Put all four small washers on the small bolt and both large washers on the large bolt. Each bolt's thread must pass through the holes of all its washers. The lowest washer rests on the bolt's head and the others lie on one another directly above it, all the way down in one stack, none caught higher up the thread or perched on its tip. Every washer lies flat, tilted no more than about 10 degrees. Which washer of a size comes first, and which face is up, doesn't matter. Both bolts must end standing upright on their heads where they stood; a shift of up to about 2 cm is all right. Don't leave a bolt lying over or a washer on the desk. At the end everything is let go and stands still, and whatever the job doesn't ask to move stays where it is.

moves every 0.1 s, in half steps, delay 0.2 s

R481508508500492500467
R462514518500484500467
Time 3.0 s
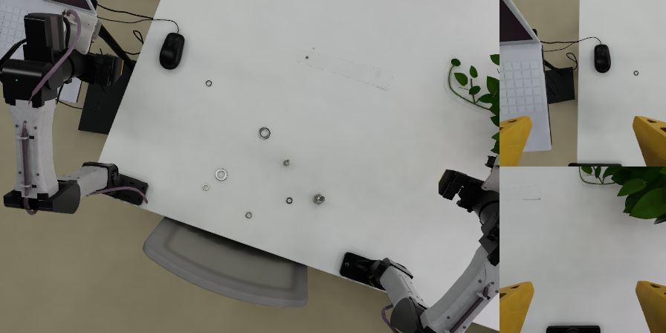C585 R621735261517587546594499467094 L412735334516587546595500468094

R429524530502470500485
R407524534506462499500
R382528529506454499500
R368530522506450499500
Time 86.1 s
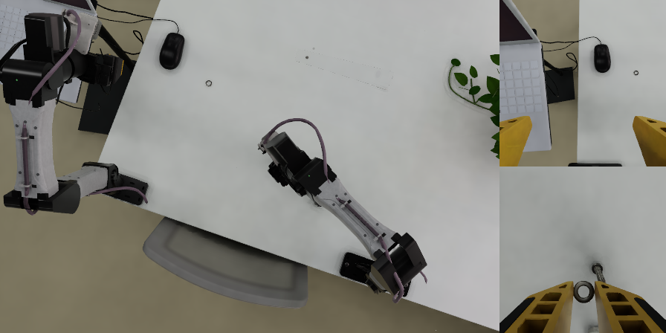C585 R520789278480595523575500566018 L412735334516587546595500468094

R513494511509506505490
R515498512509506505490
R520498516507508505490
R522494518506508503490
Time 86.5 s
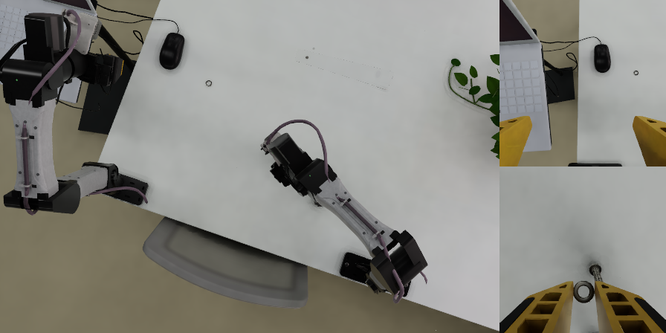C585 R521793277480595523576500565018 L412735334516587546595500468094

R520488520506508503490
R516484516506506503490
R513480513506506503490
R511480511504504504490
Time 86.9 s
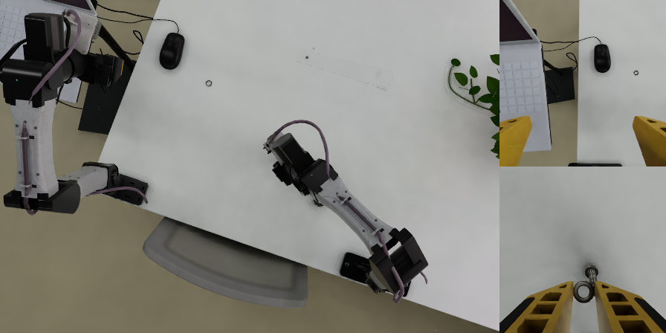C585 R522795279480595524577500564018 L412735334516587546595500468094

R511478511504504504490
R511478511504504504490
R511478511504504504490
R509478509504504504490
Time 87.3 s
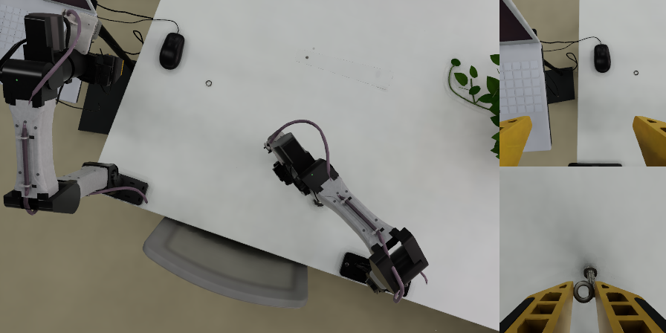C585 R523795279480595525577500563018 L412735334516587546595500468094

R505478506504502504490
R500482502
R500490500
hold
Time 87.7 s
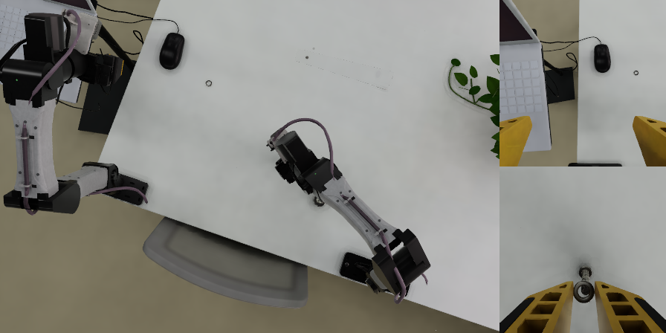C585 R524793280479594527578500562018 L412735334516587546595500468094

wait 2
R502502502
R504504502
R504508502
R502510502
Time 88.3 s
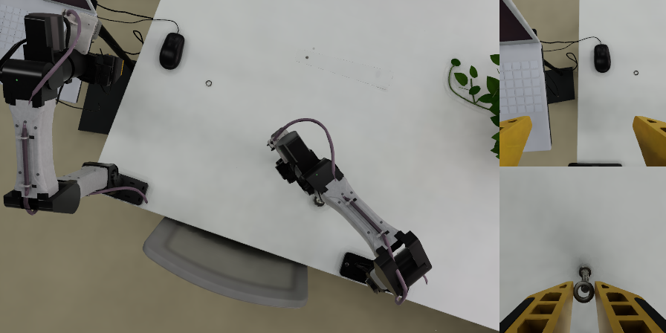C585 R524793280479594527578500562018 L412735334516587546595500468094

R502512500
R502512498
R504514496500500498490
R504510496
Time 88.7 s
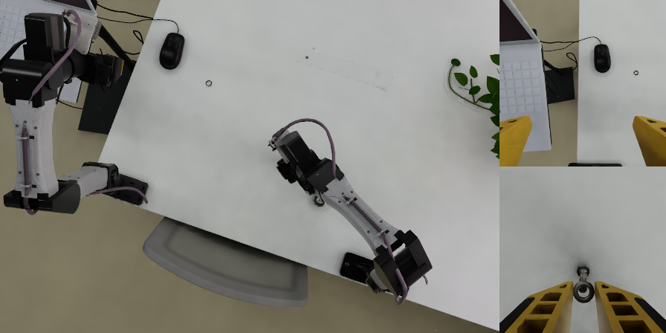C585 R525795280479594526579500562018 L412735334516587546595500468094

R502506498
R502506496
R500506498
R500506498
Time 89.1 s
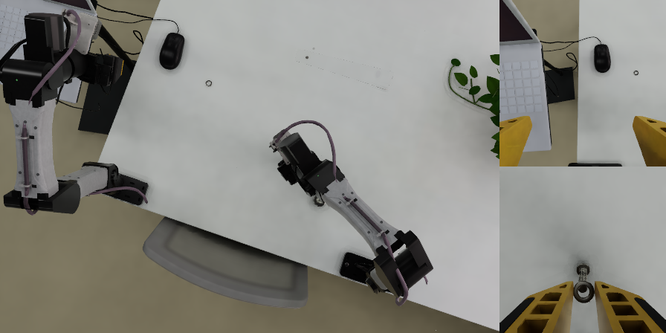C585 R525795279479594527579500562018 L412735334516587546595500468094

R500512498498498498490
R500518498496498496490
R502522496494500497490
R502526496493500495490
R502526496493500495490
R502526496493498495490
R502526496493498495490
R502526496493500495490
R502526496493500495490
R502526496493500495490
R500500500500500500490
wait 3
R500488500502500502490
R498476502504500504490
R498460502509500507490
R496444504513500511490
R496436504515500510490
R496438504515500510490
R490452501502498502490
R484462500491498493490
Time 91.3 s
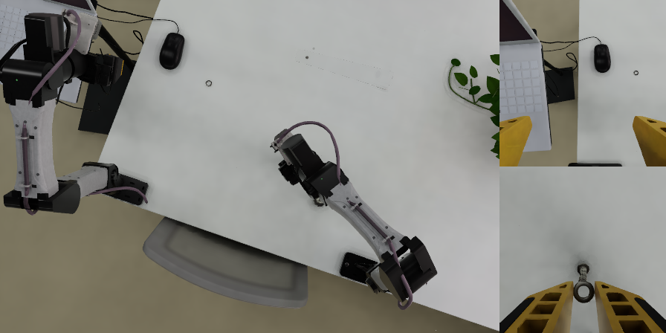C585 R525790280476592531579500562018 L412735334516587546595500468094

R473466507496496496490
R465476516504496504490
R474500505504496504490
R478514504
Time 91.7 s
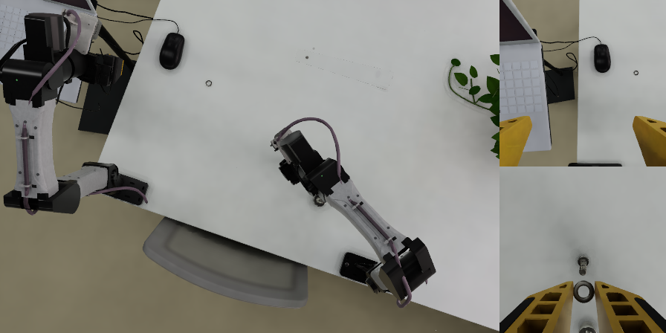C585 R525787279480595526578500562018 L412735334516587546595500468094

R485526506504500502490
R496538500
R502534502
R503524506500502500490
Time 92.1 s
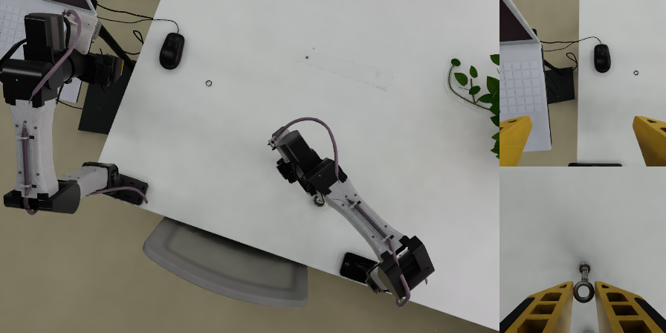C585 R524790280478594527578500562018 L412735334516587546595500468094

R499512506
R498506504
R498504502
R498504504
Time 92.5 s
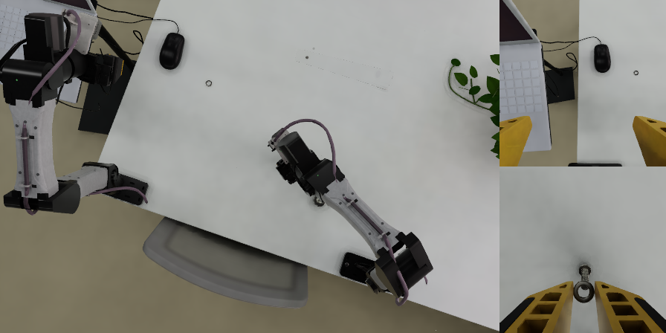C585 R524792280478594527578500562018 L412735334516587546595500468094

R498504504
R498504504
R498504502
hold
hold
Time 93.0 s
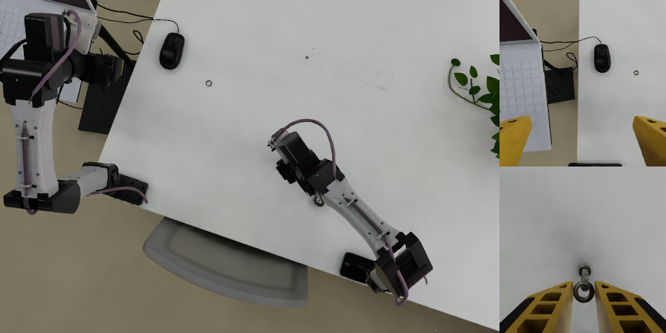C585 R524793280478594527578500562018 L412735334516587546595500468094

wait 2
R500502500
R502506502
R502508500
R502510500
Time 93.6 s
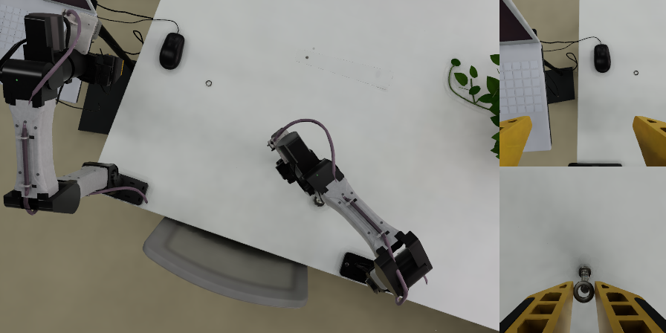C585 R524793280478594528578500562018 L412735334516587546595500468094

R504510498
R506510495
R507510493
R507506493498500498490
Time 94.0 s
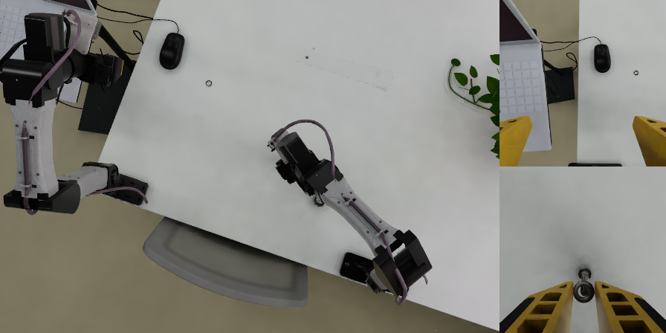C585 R524795280478594527578500562018 L412735334516587546595500468094

R500500500500500500490
hold
hold
hold
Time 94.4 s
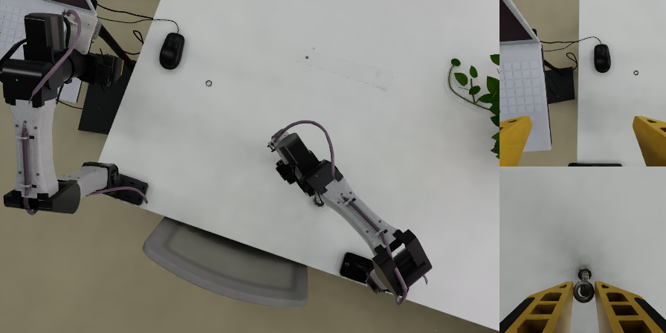C585 R524796280478593528578500562018 L412735334516587546595500468094

R500488500502500502490
R498476502504500504490
R498460502509500507490
R496444504513500511490
R496434504515500510490
R497430506515500512490
R494442501502500502490
R493450495491498493490
R484456502496498496490
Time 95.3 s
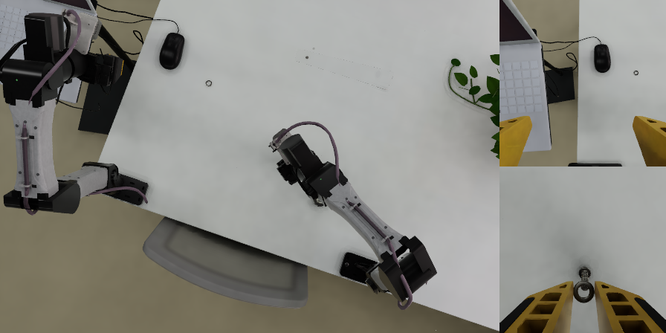C585 R525791279477593529578500562018 L412735334516587546595500468094

R473468509
R480496504
R484510502
R488520505
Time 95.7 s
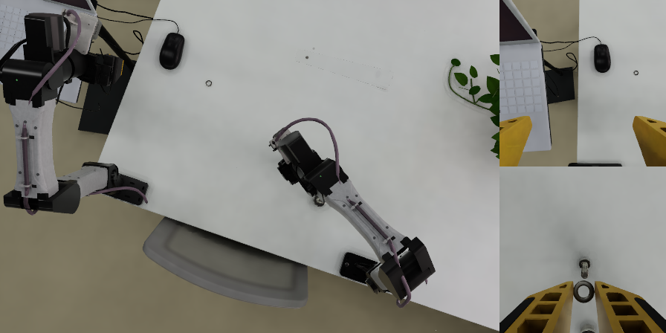C585 R525788279479594526578500562018 L412735334516587546595500468094

R498530500
R504530500498502498490
R506522501
R500508502
